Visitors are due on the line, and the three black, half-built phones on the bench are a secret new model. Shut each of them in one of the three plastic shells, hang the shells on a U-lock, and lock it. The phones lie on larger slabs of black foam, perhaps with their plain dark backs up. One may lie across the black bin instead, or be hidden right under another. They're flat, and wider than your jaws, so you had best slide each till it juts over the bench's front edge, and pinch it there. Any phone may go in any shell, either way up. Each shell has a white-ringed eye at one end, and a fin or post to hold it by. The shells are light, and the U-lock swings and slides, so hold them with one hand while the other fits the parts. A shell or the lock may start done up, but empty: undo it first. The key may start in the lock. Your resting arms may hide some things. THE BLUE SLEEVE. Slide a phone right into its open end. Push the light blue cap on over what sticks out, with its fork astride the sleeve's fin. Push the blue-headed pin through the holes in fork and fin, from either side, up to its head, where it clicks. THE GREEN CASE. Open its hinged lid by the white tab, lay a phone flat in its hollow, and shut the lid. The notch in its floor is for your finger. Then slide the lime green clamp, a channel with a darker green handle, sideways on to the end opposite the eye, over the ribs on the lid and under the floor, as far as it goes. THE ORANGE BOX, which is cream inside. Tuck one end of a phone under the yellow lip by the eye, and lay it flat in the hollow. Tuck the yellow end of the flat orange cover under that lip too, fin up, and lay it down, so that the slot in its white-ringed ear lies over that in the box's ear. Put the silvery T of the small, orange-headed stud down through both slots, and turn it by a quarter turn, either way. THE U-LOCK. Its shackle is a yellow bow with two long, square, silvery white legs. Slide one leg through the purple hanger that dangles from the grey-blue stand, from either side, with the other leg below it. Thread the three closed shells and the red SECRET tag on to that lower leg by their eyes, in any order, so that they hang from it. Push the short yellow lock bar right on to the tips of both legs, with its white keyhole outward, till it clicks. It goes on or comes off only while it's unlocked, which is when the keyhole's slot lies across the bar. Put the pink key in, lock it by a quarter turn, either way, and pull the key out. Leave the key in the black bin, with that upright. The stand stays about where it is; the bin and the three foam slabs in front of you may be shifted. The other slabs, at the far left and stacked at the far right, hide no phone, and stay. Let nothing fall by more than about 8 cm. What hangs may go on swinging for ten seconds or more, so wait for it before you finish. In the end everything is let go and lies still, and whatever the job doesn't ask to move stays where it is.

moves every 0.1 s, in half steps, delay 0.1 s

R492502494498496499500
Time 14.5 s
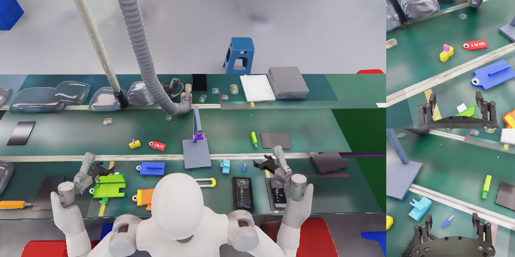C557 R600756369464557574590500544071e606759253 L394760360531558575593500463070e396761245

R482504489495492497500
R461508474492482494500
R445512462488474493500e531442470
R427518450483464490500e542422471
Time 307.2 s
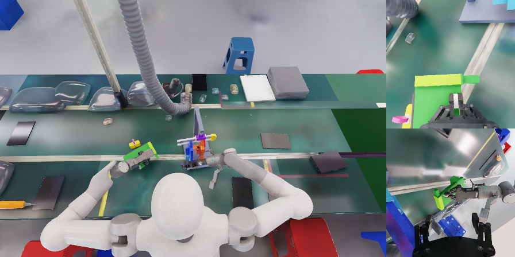C557 R501757361416553511451434444070e619726305 L444788389542563565548546425007e376733279

R619440538475530543500 L543482519544542531494
R619440538477530542500 L539484520544540531494
R613446536478528538500 L538482522546542530494e510526514
R605450532479524535500 L540484522544542531494e513528515
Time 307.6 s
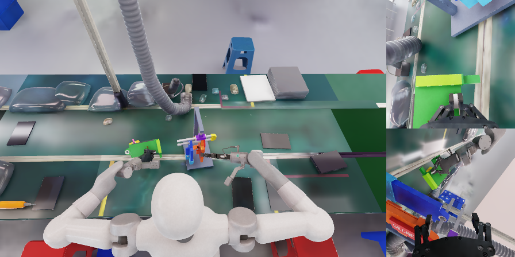C557 R521744367406529520466413464070e626717287 L450786393548553570515574434007e377735281

R585462527480520531500 L538486522544540531494
R572472527483518526500 L538482522546540530494
R550488529486514523500 L538480522544540531494
R537502535487514518500 L538480522544540531494
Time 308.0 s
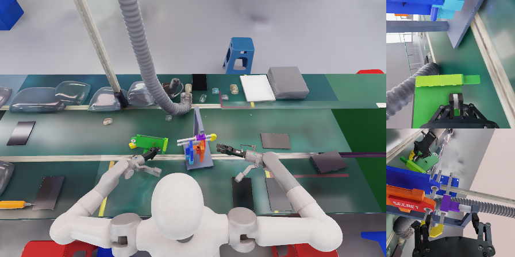C557 R539733373406509532484403480070e627710279 L457784397558543569477590464007e379739285

R517520543486510517500 L538478522546542530494
R504532551486508515500 L538480522544542531494
R494542552487508512500 L536484517542542529494
R492542550488508510500 L534484511542542529494
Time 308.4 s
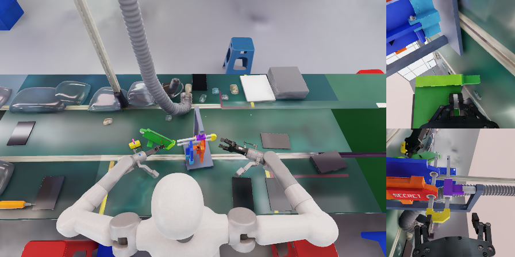C557 R544736383408500540497400492070e626715283 L465782401570537561446584511007e382742292

R492532536490504507500 L528490502541544532494
R494522523493502504500e494534514 L526492497541546532494e515502531
R498512509e497524503 L522496489537546533494e513496530
R501508502 L520498484534546532494
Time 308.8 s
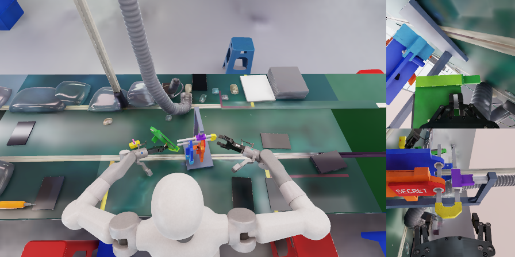C557 R543741390409498542501400497070e625721289 L469783400578540549438562548007e385742298

R500506500 L519500480535546534494
L518504476535548536494
L519502474535548534494
L518502476533546534494
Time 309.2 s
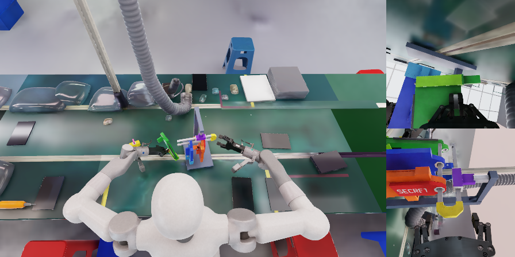C557 R543742390410498543501400498070e625722289 L472786394579553530451526583007e386738304

L519500478529540529494
L519496480525536522494
L514496485515524516494
L512494492509514510494
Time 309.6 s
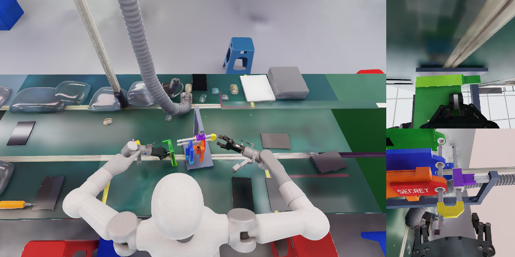C557 R543742390410498543501400498070e625723289 L473788390574564521471502596007e387734308

L511492495505508503494
L510492497e499486504
L508492498e499486504
L504492501
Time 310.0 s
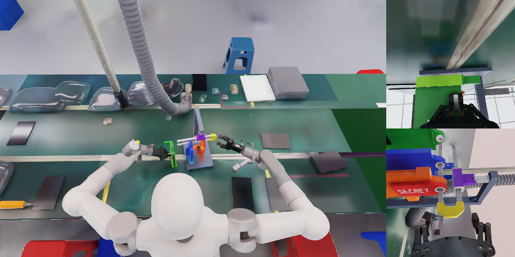C557 R543742390410498543501400498070e625723289 L474788389572567519476498597007e387732309

L504494501
L506492500
L506494500
L504496501
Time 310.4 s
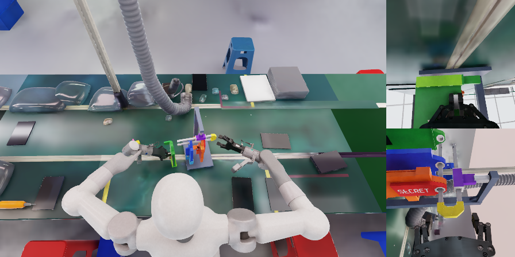C557 R543742390410498543501400498070e625723289 L474788389572567519477497597007e387732310

hold
hold
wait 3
R491500505
R484500509499502498500
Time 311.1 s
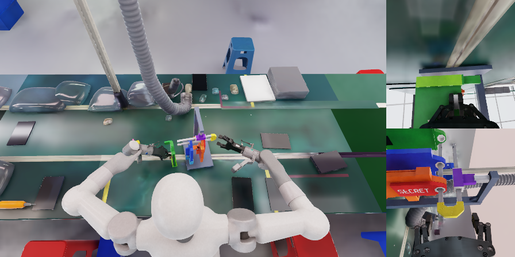C557 R542743390410498543501400498070e625723289 L474788389572566519477497597007e387731310

R475496514
R469496515499502498500
R469494515
R472494512
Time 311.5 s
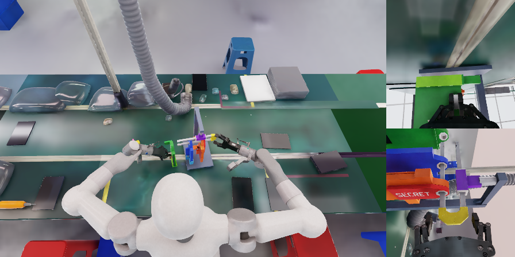C557 R537743393410500544499400499070e624725291 L474788389572566519477497597007e387731310

R478494511
R484494509
R491496505501500502460
R499496502501500502460
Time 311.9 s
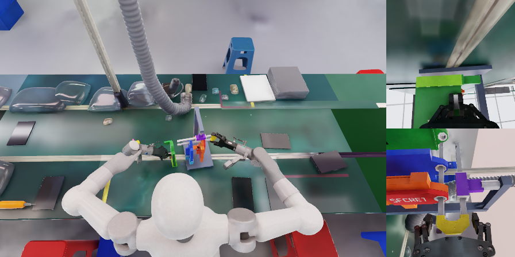C557 R533743394410500544500400499064e623727293 L474788389572566519477497597007e387731310

R501498502500500500460
R501498502500502500460
R502498501500502500460
R502498501500500500460
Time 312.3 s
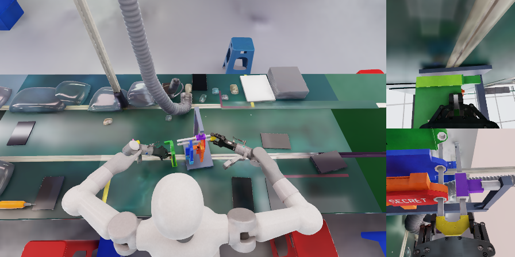C557 R533743395410500544500400499054e623727294 L474788389572566519477497597007e387731310

hold
hold
hold
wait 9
R500498500500500500518
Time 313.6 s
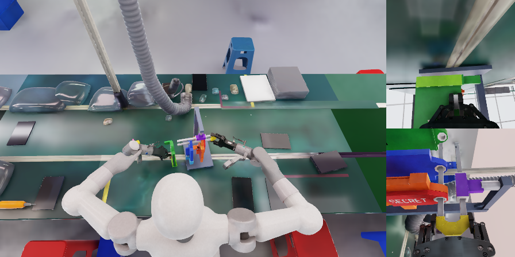C557 R533743395410500544500400499054e623727294 L474788389572566519477497597007e387731310

R500498500500500500518
R500500500500500500514
R496504495
R496504495
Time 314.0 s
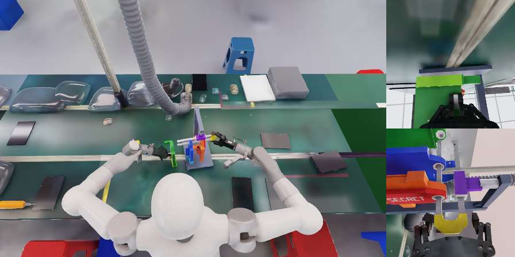C557 R533742395410500544500400499070e623727293 L474788389572566519477497597007e387731310

R497504497
R499504498
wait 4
R510500493 L498494492504506501494
R523500487 L496488487508510500494
R538500481 L490474472516522499494
R545500476 L484462461523532500494
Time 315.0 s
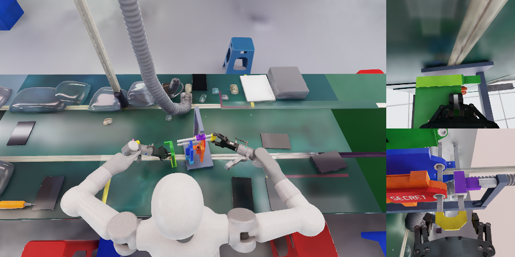C557 R536742393410500544500400499070e624725292 L474786387574565518483492598007e386730308

R532502474504498499500 L479450450530540497494e474460468
R514502471508496500500 L477442442537546498494e473456464
R488500458513490500460 L471438437537550500494
R472500448516486499460 L475436436537550500494
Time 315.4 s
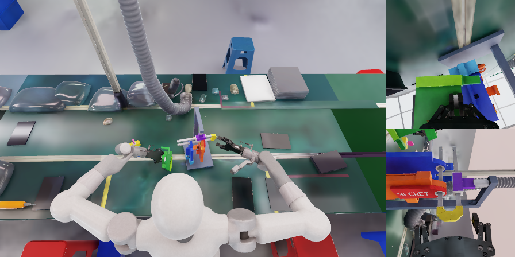C557 R541742387409497541500400494064e626721287 L470775376579560508515469594007e381724302

R457502444519486494460 L474436439539550497494
R448506444520486490462 L474436439541550497494
R430510445521486479474 L476444447535544498494
R418516449522488469491 L480448452531540499494e491472482
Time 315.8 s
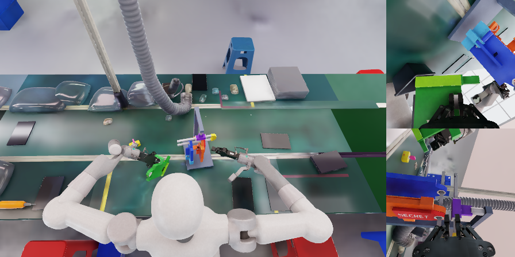C557 R531744375405499531495402480005e626720286 L466762362581559494546445569007e378720296

R405514444524488462500 L486458465525530499494e494472485
R395514441528486459500 L486468473518522499494
R395506447525484464500 L492480479512516499494
R401500460523484471500 L494486485510510499494
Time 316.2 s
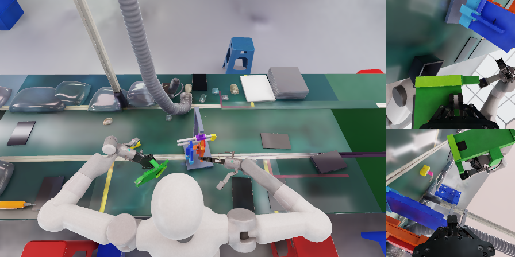C557 R512749364406523524469412463000e625722289 L463754355579560486558434548007e377716293

R404492478518482476500e464580571 L496492493504504499494
R405486490513480480500e445590591 Le499482498
R403478509507480488500 Le500480500
R403474524505478490500
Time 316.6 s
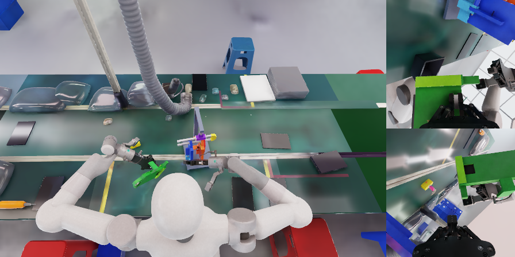C557 R493750360409538515459424450000e617735303 L462753353579559485559432544007e376715292

R417476524504482493500
R431478522502486493500
R456486515502490493500
R472488510503494497500
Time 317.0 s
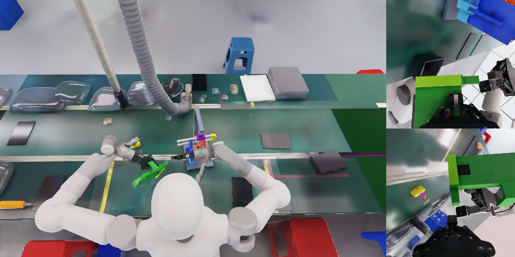C557 R479748364410544505461427444000e604741321 L462752354579560485559432543007e376714292

R487496506 Le500486500
R494498502 Le500486500
hold
hold
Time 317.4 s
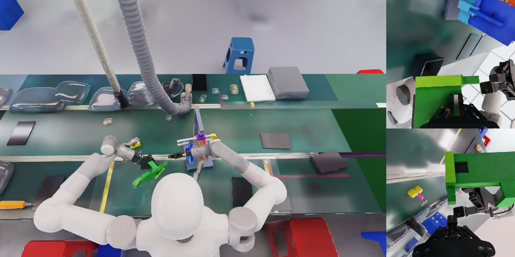C557 R475746365411545504462428443000e600740324 L462753354579560485559433544007e376712292

hold
hold
hold
hold
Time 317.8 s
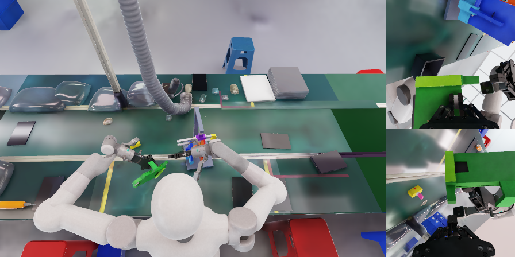C557 R475746365411545504461428442000e600740325 L462753354579560485559433544007e376712292

hold
hold
R512494497494500500515
R521490494490500501515
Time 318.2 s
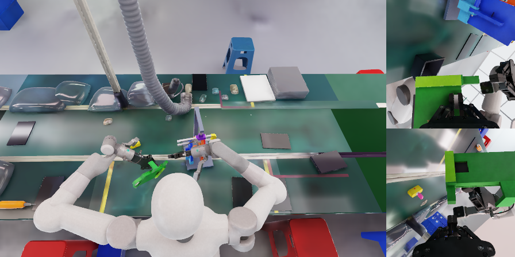C557 R475746365411545503462427443001e601740324 L462753354579560485559433544007e376712292

R549480490484504501540 L504506507498496501494
R571470479475506501540 L506512513494490502494
R589462476471506500540 L509528524484478503494
R597460474466506499527 L512540534475470501494
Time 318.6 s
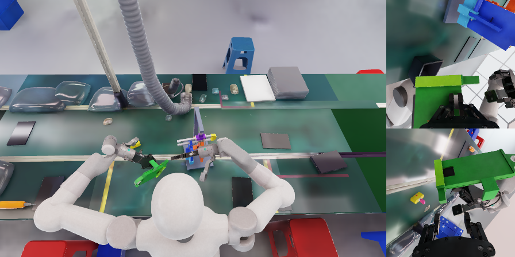C557 R486741360410543497462418457049e608734319 L463754356580559488556434550007e377712293

R590468488471510502515 L516554547467460501494e509494522
R580478497478510504505 L519562557463452502494e510494528
R574490512482514509500 L517566560462450505494
R573498529485518513500 L520566561461448503494
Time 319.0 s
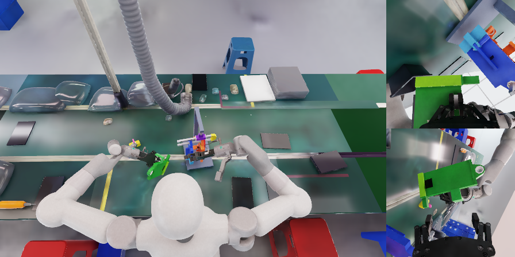C557 R503734358408539494463410476070e618726307 L466765367581558500536450579007e378712298

R578512548489524520500 L521568558459450503494
R584520565493532527500 L521568557461450501494
R593532577492536529500 L519562551465456502494
R598536586492540531500e511510453 L517558543468462503494
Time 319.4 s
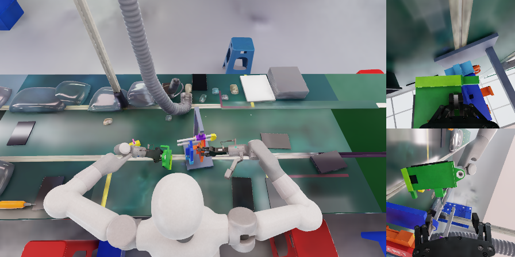C557 R519735369403522509477404487070e623725295 L470777381578561514501476597007e382714305

R590536582494536529500e506514469 L516544535475470501494
R581536570493532527500 L512536526482476501494
R564526556493526521500 L507524517486484502494
R552524541494520516500 L507514510490490501494
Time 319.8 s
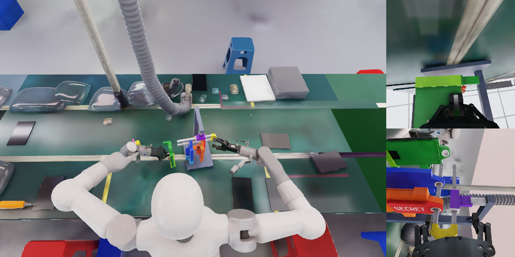C557 R536740385406502533496400494070e624726289 L473786388573565521479492598007e386716311

R535514527499512511500 L506506505496496499494
R520512517497508505500 L504502499
R509504508
R502504501
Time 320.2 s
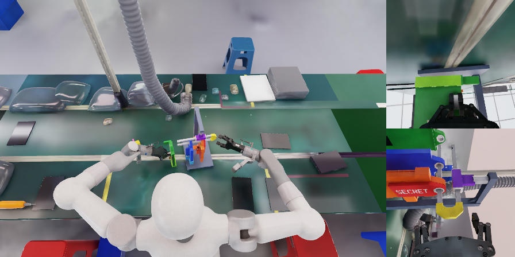C557 R542742390409496541502400496070e624728289 L473787390572566521476495597007e387717312

hold
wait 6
R492500502
R483500507498502499500
R472496510498502499500
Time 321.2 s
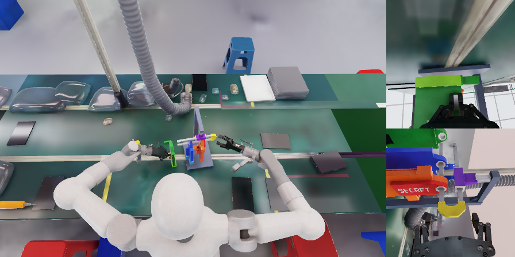C557 R542743391409498542501400497070e624728289 L473787389572566521476495597007e387717313

R466494512498502499500
R465492510
R467492509
R473494508
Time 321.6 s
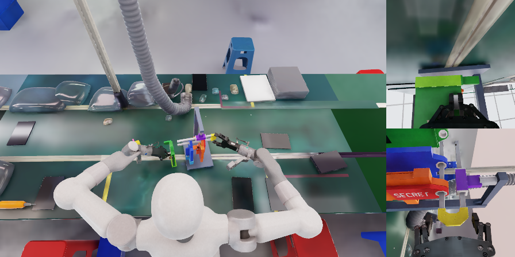C557 R536743394410500544500400499070e623730291 L473787389572566521476495597007e387717313

R479494506
R488494503500498500460
R494494500502498499460
R498496499502500501460
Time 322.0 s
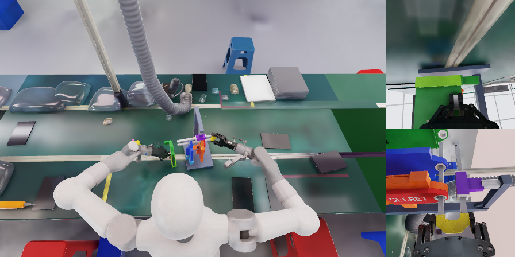C557 R533743395410500543500400499056e622732293 L473787389572566521476495597007e387717313

R498496499501500502460
R498496499500500500460
R498496499500500500460
R498496499
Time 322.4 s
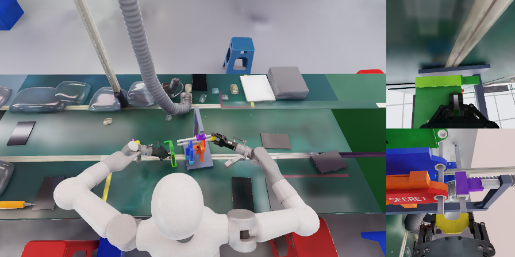C557 R533743395410500544500400499054e622732293 L473787389572566521476495597007e387717313

R498498499
R498498499
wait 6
L507502504
L516504506498502499494
L521506508
L522506510498504499494
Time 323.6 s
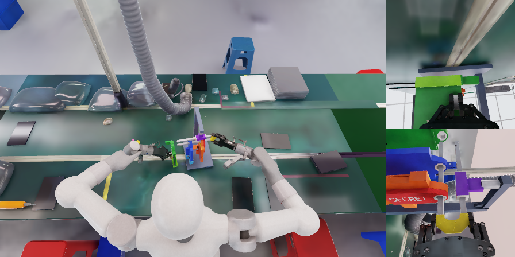C557 R533743395410500544500400499054e622732293 L476788390573566519478496597007e388717314

L521504508
L519502509
L517502508
L517502508
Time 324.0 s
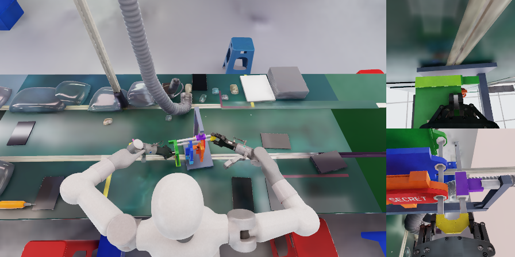C557 R533743395410500544500400499054e622732293 L481788391574565517480497598007e391718318

L514500506
L514500504
L506500505
hold
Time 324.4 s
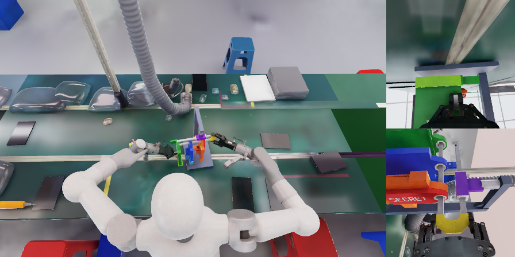C557 R533743395410500544500400499054e622732293 L484789392574565517480497598007e392718319

hold
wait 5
L509500502
L516500504
L528500504498500501494
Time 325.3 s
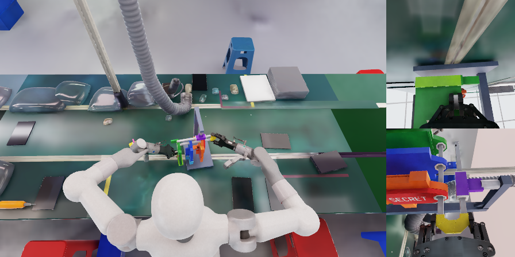C557 R533743395410500544500400499054e622732293 L485789392574565517479498598007e393718320

L535500506
L530498504
L520498503
L507500502
